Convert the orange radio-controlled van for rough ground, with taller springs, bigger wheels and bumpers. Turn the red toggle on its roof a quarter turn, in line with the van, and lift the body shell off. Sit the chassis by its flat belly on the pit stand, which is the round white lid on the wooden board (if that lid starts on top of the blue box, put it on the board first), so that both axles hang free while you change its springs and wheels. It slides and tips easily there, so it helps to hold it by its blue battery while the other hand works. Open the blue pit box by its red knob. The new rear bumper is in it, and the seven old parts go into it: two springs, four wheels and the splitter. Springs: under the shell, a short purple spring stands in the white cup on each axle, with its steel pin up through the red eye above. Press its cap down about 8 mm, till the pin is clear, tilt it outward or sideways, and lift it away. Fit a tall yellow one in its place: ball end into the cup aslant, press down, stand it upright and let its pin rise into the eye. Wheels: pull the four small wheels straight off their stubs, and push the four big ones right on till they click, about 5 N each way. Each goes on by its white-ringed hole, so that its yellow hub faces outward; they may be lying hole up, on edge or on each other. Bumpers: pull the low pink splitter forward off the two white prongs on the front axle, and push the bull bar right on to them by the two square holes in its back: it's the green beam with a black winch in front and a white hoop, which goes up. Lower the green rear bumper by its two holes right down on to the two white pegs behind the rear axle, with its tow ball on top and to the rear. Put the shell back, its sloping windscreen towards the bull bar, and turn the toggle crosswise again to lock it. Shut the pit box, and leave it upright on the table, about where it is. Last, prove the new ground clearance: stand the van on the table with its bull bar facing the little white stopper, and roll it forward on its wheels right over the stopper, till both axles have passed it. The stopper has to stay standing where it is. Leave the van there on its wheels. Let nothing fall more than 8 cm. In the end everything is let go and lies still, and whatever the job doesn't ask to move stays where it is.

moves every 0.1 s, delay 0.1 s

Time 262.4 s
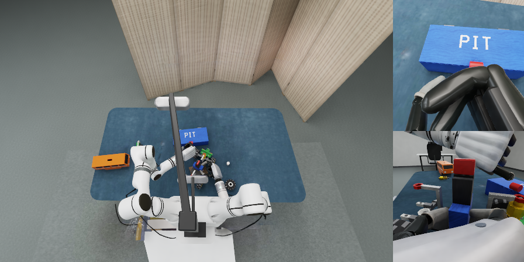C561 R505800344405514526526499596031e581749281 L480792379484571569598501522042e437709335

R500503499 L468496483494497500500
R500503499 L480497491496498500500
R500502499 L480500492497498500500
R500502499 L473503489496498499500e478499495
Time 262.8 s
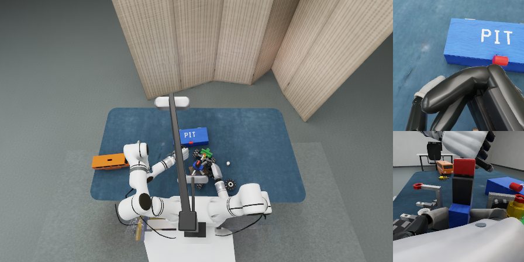C561 R505800344405514526526499596031e581749281 L468790372482576562597502526042e429704335

R500503499 L465506487495497500500e474499494
R500503499 L477504493497498500500
R500502499 L479505493497499500500
R500502499 L473506491497499500500
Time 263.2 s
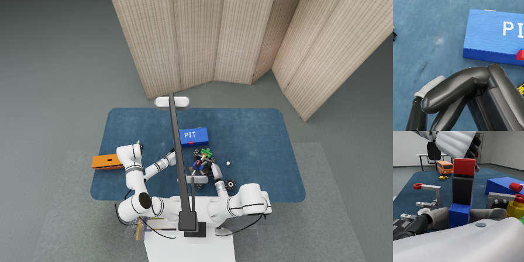C561 R505800344405514526526499596031e581749281 L458792367480580557596503528042e422704333

R500503499 L465508489497498501500
R500503499 L478505493
R500502499 L478505493497498500500
R500502499 L473506490496498499500
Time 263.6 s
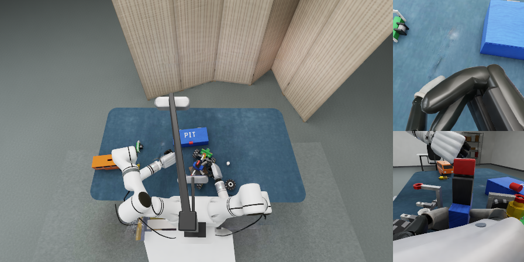C561 R505800344405514526526499596031e581749281 L448795363479582553595505530042e416705331

R500503499 L465508489496498501500
R500503499 L478504494
R500502499 L479504494498499500500
R500502499 L473506490497498499500
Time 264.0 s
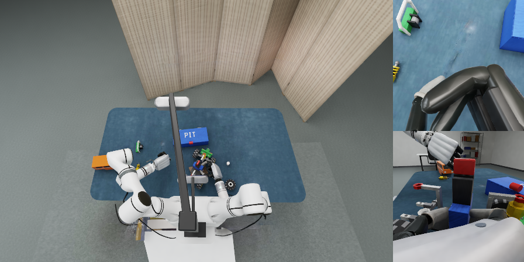C561 R505800344405514526526499596031e581749281 L437797359478585548594506532042e411706328

R500502499 L464509488496498501500
R500503499 L478505493
R500503499 L478504494498499501500
R500502499 L473506490497498499500
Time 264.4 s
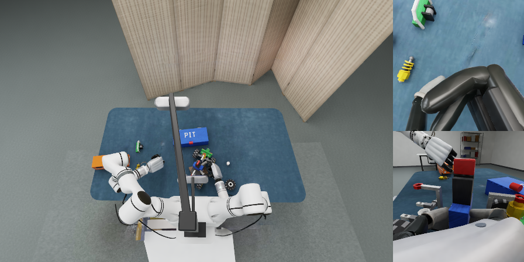C561 R505800344405514526526499596031e581749281 L427800355477587544594508534042e406707325

R500502499 L465508488496498501500
R500503499 L478505493
R500503499 L478504494498499500500
R500502499 L473507490497498499500
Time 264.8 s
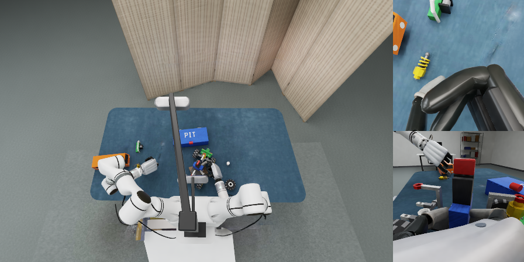C561 R505800344405514526526499596031e581749281 L416803351476589539593509536042e402709320

R500502499 L467508488496498501500
R500503499 L479505493
R500503499 L482503495499499501500
R500502499 L483504494498499500500
